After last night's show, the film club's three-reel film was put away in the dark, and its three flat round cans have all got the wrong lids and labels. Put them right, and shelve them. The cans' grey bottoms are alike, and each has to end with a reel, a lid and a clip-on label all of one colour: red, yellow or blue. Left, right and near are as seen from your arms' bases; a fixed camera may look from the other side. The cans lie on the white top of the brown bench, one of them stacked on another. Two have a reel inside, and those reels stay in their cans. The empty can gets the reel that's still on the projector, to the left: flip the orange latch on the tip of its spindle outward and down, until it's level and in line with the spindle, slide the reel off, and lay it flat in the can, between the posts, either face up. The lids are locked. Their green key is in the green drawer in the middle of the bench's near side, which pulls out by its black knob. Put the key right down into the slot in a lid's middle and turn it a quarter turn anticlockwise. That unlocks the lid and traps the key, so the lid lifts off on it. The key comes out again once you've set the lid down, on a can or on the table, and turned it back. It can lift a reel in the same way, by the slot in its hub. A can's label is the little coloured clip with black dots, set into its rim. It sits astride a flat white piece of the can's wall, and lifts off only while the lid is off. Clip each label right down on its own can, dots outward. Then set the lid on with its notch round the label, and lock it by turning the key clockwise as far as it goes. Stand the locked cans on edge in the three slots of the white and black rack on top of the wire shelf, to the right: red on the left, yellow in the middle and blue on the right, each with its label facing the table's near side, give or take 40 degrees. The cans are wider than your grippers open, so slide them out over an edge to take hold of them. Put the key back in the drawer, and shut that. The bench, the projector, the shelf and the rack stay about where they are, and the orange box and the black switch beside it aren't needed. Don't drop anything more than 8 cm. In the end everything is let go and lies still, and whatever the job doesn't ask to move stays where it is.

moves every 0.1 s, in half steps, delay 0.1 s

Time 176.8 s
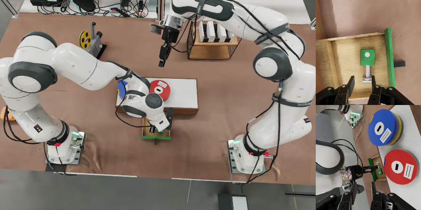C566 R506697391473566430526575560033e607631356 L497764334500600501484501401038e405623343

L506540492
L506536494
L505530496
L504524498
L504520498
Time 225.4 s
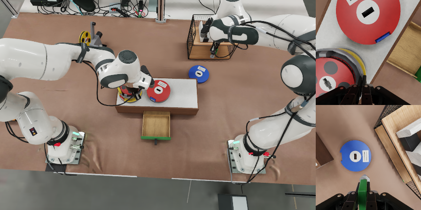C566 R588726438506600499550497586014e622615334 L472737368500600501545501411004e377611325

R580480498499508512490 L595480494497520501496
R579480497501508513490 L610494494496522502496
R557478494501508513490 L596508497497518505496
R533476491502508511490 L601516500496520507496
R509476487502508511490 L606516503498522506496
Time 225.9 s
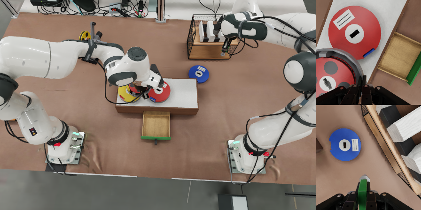C566 R604727441505600498550499586014e625615334 L484731367502600501537500407004e382612327

R495476482502506511490 L616514503498524506496
R492476483502506511490 L599510503498518506496
R494476484502508511490 L603512501497520505496
R494476484502508511490 L606512503499520504496
R498478484502506508490 L614512501499524504496
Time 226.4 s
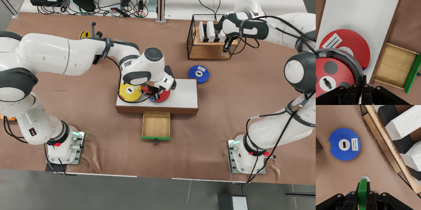C566 R604726441503600498551500586014e625615333 L499732366501600500527500404004e394616333

R502484487502504504490 L595512501499520504496
R503492492 L601514500499520504496
L604514502499520504496
R496504502 L614514501499522504496
R497506505 L597514502499518504496
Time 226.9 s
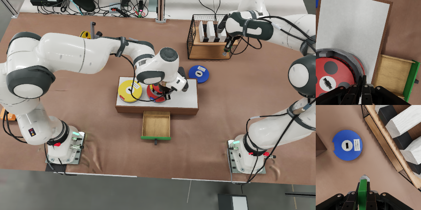C566 R605723438500600499553500585014e626614329 L513731366501600500516500401004e404621338

R496506507 L603518501499520504496
R497504508 L605518500499522504496
R499504509 L615518500499524504496
R500504507 L598518500499518504496
R500504507 L598536500499518504496
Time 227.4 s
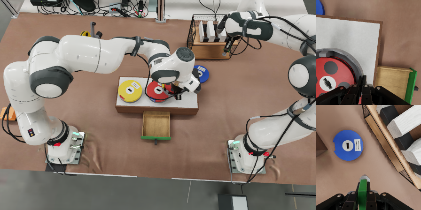C566 R604723438500600499553501585014e626614329 L529731366501600500506500400004e415629342

R500504507 L595554501499518504496
R500504507 L584554500501516503496
R500502507 L565570500501512503496
R498500506 L545574501501508503496
R499498504 L531566501501506503496
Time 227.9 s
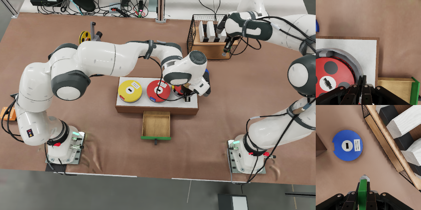C566 R604724438500600499553501585014e626614330 L540737365500600500498500400004e425639344

R499498504 L525560502
L525552502
L525550502
L522546503
L522542503
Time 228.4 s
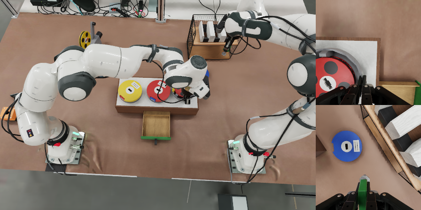C566 R604724439500600499553500585014e626614330 L541744365499600499498499400004e428643345

L521540502
L519540503
L519542503
L518544502
L518540502
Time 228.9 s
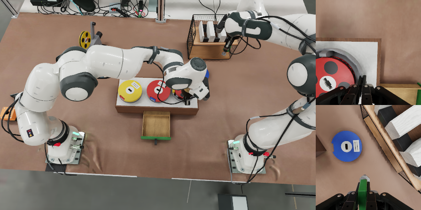C566 R604724439500600499553500585014e626614331 L541747365499600499498499400004e428644346

L518534502
L515528503503504499514
L515524503503504499508
L515524503503504499508
L515524503
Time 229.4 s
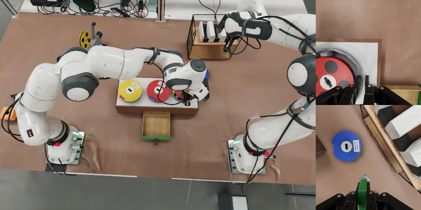C566 R604724439500600499553500585014e626614331 L542749365499600499497499400014e429645346

L513524502
L513522499
L512516501
L509508501
L504506501
